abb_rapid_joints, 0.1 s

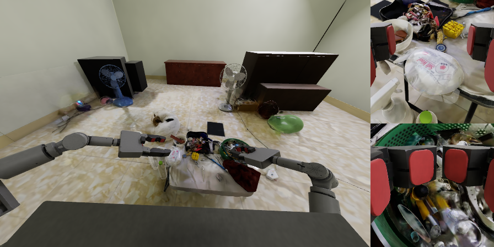R joints 108 -70 -65 -86 50 77 -51, 682 -380 63, 70 35 -62, 45 -89 0, 2. L joints -115 -39 137 -110 -85 35 39, 615 155 173, 37 -79 -50, -92 -40 -4, 106. Torso joints 79. Base. Camera 133 3 760, 79 2 -62, 3 -100 1
T_ROB_R: MoveAbsJ [108.1,-70.3,-65.3,-85.8,50.2,77.4,-51.1], vmax, fine, tool0;
T_ROB_R: g_MoveTo 2.0;
T_ROB_L: MoveAbsJ [-114.8,-38.5,136.7,-109.9,-85.0,34.8,38.6], vmax, fine, tool0;
T_ROB_L: g_MoveTo 106.0;
Set_torso [78.5];
Set_base [0.0,0.0,0.0];

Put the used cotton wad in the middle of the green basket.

T_ROB_R: MoveAbsJ [108.0,-71.0,-63.5,-84.4,49.8,77.1,-53.5], vmax, fine, tool0;
T_ROB_R: g_MoveTo 28.5;
